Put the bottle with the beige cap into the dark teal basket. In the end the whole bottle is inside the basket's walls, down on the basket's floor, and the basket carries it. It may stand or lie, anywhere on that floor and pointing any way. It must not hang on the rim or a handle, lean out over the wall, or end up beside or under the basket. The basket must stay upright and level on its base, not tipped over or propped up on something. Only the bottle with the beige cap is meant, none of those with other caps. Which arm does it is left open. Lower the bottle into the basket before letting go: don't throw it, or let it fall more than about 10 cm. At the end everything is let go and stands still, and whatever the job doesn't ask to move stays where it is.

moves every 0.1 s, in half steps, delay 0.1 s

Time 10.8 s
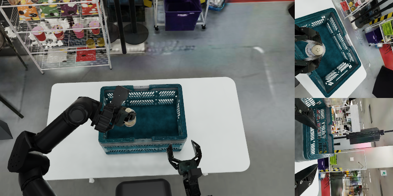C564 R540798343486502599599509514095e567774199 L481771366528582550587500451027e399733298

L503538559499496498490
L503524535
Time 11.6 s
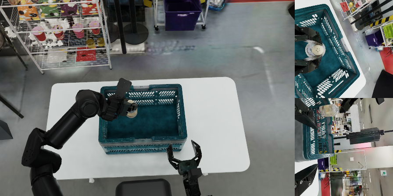C564 R540798343486502599599509514095e567774199 L482786383527582551588500453027e407738301

L503566531
L505542518
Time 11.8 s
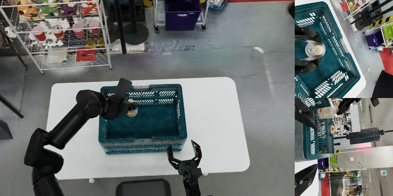C564 R540798343486502599599509514095e567774199 L482792386527582551589500454027e409739302

L501542515
L506556521502498499490
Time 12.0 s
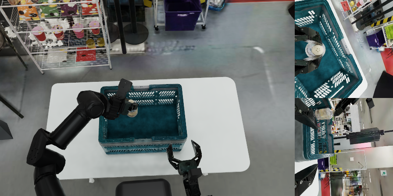C564 R540798343486502599599509514095e567774199 L482796388527582551589500454027e410741302

L503572520
L505546509
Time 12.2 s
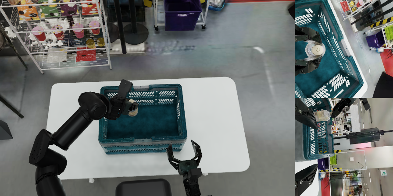C564 R540798343486502599599509514095e567774199 L482802391526582552589500455027e411743302

L502544510
L504556516
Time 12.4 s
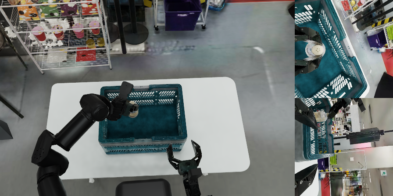C564 R540798343486502599599509514095e567774199 L482807392526582552589500455027e413744302

L502574510
L502548506
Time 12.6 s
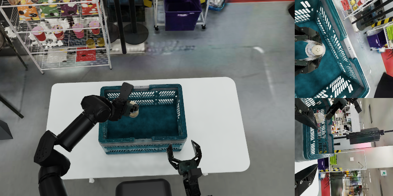C564 R540798343486502599599509514095e567774199 L482812393526581552589500455027e413745302

L502546506498498501490
L504558511
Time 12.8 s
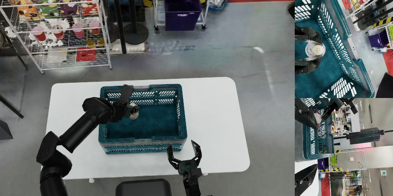C564 R540798343486502599599509514095e567774199 L482819394526582551589500455027e415747301

L503570503
L500546500
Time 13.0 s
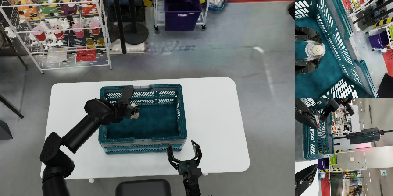C564 R540798343486502599599509514095e567774199 L482825395525582551590500455027e417749301

L503536503
L504536505
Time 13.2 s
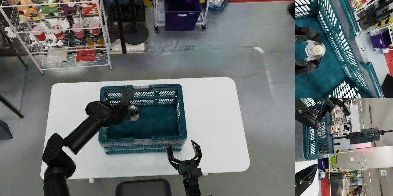C564 R540798343486502599599509514095e567774199 L482829395525582551590500456027e419750301

L504538499
L502530499
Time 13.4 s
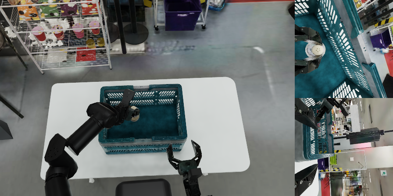C564 R540798343486502599599509514095e567774199 L482833396525582551590500456027e420752301

L505522502
L503518501
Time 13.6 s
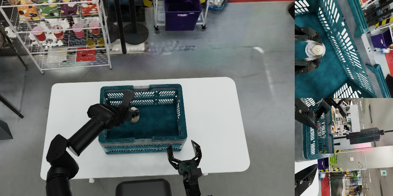C564 R540798343486502599599509514095e567774199 L482836396525582551590500456027e421752301

L503516501
L503514501
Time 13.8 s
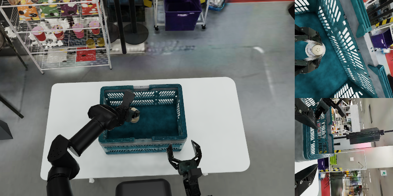C564 R540798343486502599599509514095e567774199 L482838396525582551590500456027e422753301

L504514500
L504514500
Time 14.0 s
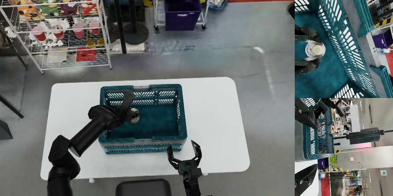C564 R540798343486502599599509514095e567774199 L482839396525582551590500456027e422753301

L504510500
L504504499
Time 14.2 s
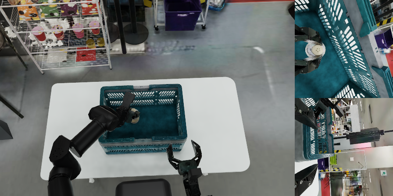C564 R540798343486502599599509514095e567774199 L482841396525582551590500456027e423754301

L504502499
L504502499
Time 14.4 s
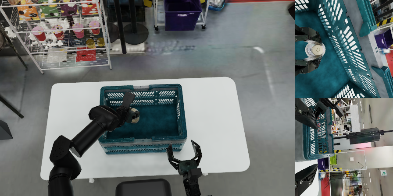C564 R540798343486502599599509514095e567774199 L482841396525582551590500456027e423754301

L504502499
L504502499
L504502499
L501502497
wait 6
L499502498500500500540
L499500498500500500540
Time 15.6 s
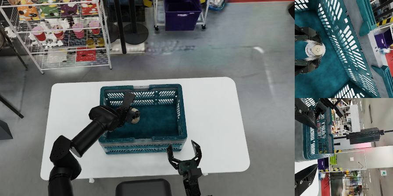C564 R540798343486502599599509514095e567774199 L482841396525582551590500456027e423754301

L499498498500500500540
L496494500500498500540
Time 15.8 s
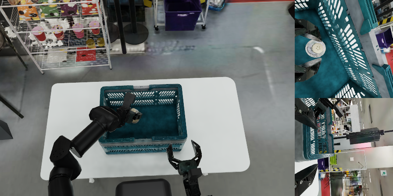C564 R540798343486502599599509514095e567774199 L483841395526582551589500455056e423754300

L490476495500498500532
L488458492500500500521
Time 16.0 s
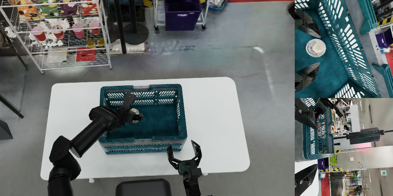C564 R540798343486502599599509514095e567774199 L483840395526582551590499456079e422754300

L488436490502500499510
L489420487
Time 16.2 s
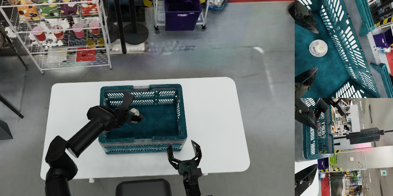C564 R540798343486502599599509514095e567774199 L482836393526582550590499455093e418753300

L486408486
L488402485
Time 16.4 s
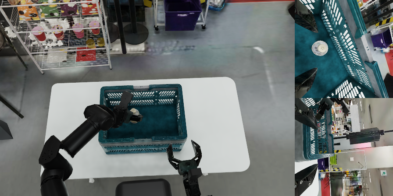C564 R540798343486502599599509514095e567774199 L480828390526582550590499456094e414751299

L489398487
L489400487
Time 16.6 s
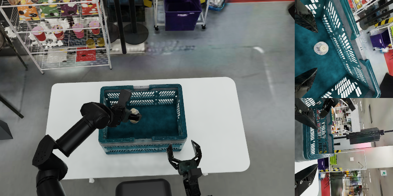C564 R540798343486502599599509514095e567774199 L479819388526582550590499456094e410748298

L488412492e484486498
L489422494e489490500
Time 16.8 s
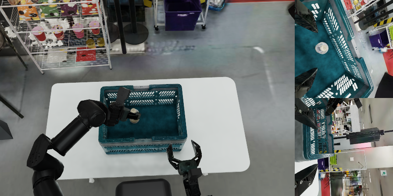C564 R540798343486502599599509514095e567774199 L478810386526582551590499455094e407746298

L494456496
L495484504
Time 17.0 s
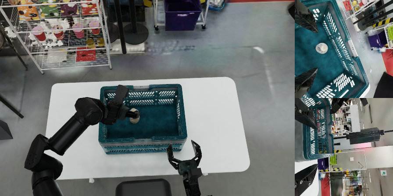C564 R540798343486502599599509514095e567774199 L478803385527582551589499455094e406745298

L495496504
L495496504
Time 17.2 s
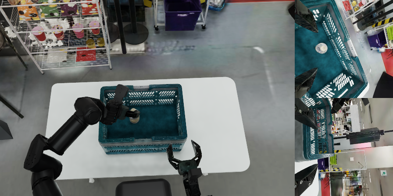C564 R540798343486502599599509514095e567774199 L478802385527582551589499455094e406745298

L495496504
L495496504
L495496504
L495496504
L497496503
L497498503
hold
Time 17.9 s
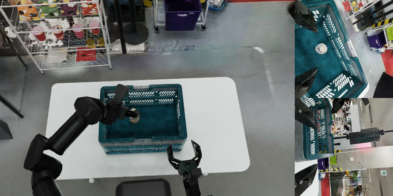C564 R540798343486502599599509514095e567774199 L478802385526582551590499455094e406745298

hold
hold
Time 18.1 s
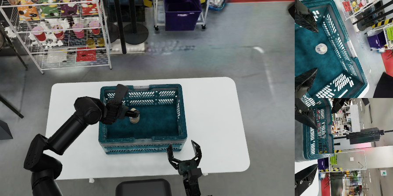C564 R540798343486502599599509514095e567774199 L477802385526582551590499456094e406745298

hold
hold
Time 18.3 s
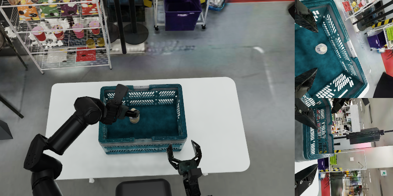C564 R540798343486502599599509514095e567774199 L477802385526582551590499456094e406745298

hold
hold
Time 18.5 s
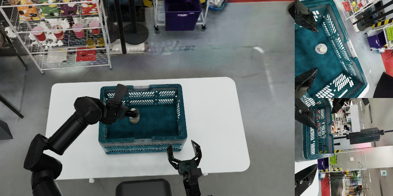C564 R540798343486502599599509514095e567774199 L477802385526582551590499456094e406745298

hold
hold
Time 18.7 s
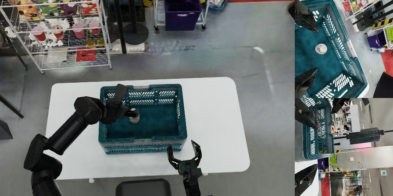C564 R540798343486502599599509514095e567774199 L477802385526582551590499456094e406745298

hold
hold
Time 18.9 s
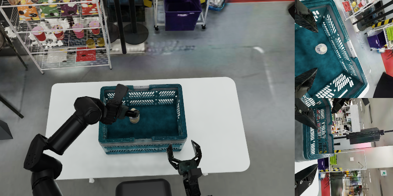C564 R540798343486502599599509514095e567774199 L477802385526582551590499456094e406745298

done
